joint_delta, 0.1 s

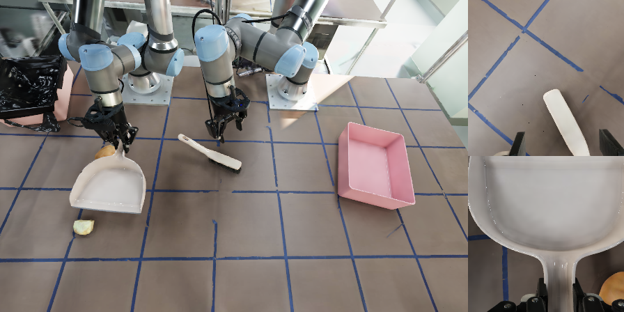R joints 75 -99 138 -152 -86 -10, 454 -337 143, 37 -3 -93, -8 -100 0, 27. L joints -121 -99 -100 -69 106 -70, 437 36 224, 16 21 -97, 65 -76 -6, 73. Camera 860 -6 820, -50 8 -86, 2 100 8

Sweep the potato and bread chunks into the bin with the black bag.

R242352581629630165473 L416421530500548275496
